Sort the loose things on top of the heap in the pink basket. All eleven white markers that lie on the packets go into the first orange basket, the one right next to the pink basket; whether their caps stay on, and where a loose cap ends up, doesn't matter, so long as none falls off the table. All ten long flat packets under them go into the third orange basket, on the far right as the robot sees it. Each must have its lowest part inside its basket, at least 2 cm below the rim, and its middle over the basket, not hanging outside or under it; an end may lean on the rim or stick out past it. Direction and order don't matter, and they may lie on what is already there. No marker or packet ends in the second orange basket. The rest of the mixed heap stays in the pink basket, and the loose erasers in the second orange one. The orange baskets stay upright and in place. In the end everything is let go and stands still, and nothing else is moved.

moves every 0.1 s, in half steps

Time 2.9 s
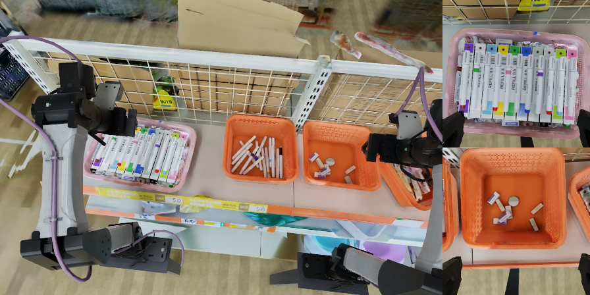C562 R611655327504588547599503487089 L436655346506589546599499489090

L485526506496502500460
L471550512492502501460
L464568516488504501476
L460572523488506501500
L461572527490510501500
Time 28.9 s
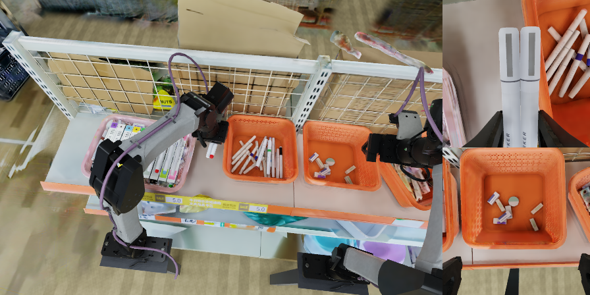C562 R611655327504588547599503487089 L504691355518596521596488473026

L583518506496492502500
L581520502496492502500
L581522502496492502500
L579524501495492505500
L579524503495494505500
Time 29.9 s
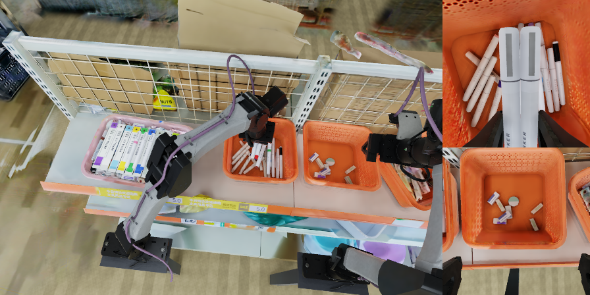C562 R611655327504588547599503487089 L539695355522596519595484472026

L546596498497494508500
L545590503501494506500
L543580509502494502500
L537568510504494500500
L527550511504494500500
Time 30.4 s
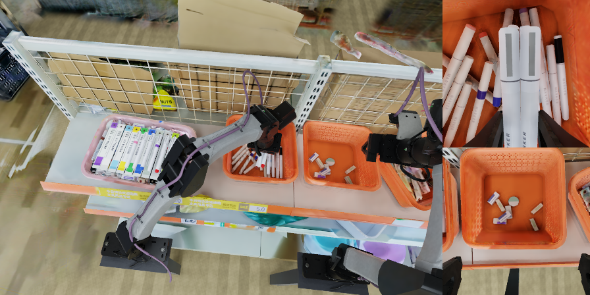C562 R611655327504588547599503487089 L546708354519597517595486473026

L524546511504494500500
L521546509504494502500
L519548508504496502500
L519548506
L517546504
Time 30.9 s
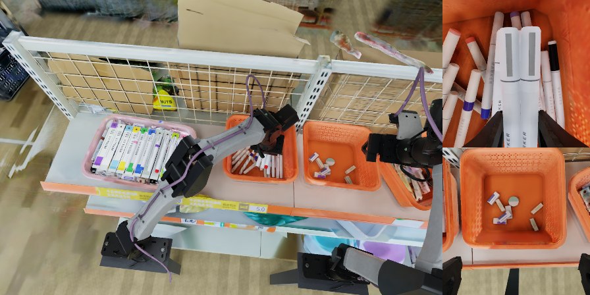C562 R611655327504588547599503487089 L549711355521596519595485474026

L513548505500496504500
L513550505501496506500
L513546505500496504500
L508540503502496504500
L504532502
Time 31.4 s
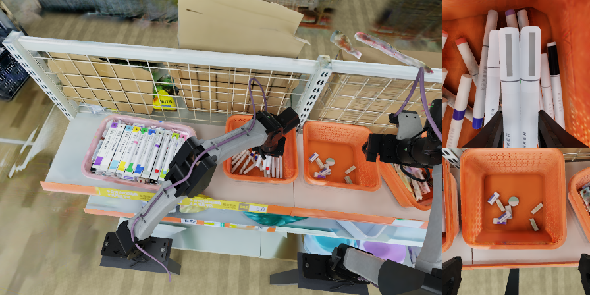C562 R611655327504588547599503487089 L550714355521596518595485474026

L504530502
L500532502501496506500
L500532500501496506500
L498530500501498506500
L500522500
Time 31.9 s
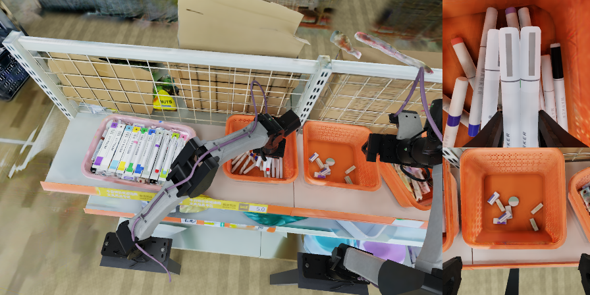C562 R611655327504588547599503487089 L551717355519596519596486475026

L500510502
L498504502
L498504500
hold
hold
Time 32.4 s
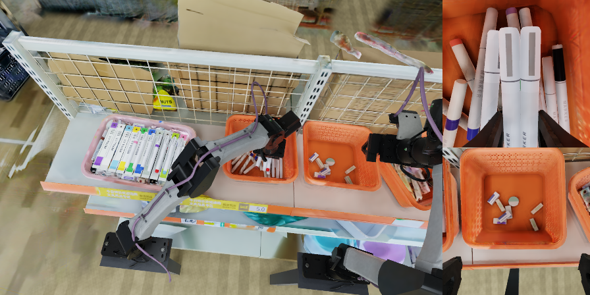C562 R611655327504588547599503487089 L551718355518596520596487475026

hold
hold
L498500498498500500518
L498500498498500500518
L500500498498500500512
hold
